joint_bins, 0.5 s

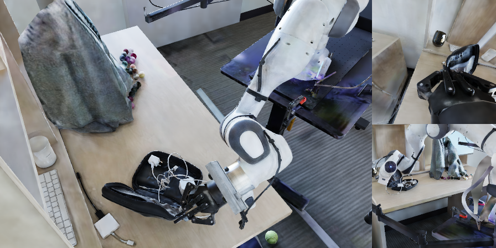R joints 16 59 -8 -74 -111 151 -62, 865 96 105, 84 -34 -41, -25 -93 25, 6. Camera 1096 345 877, -48 -45 -75, -68 73 0

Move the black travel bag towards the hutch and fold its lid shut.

138 150 122 152 101 100 185 0
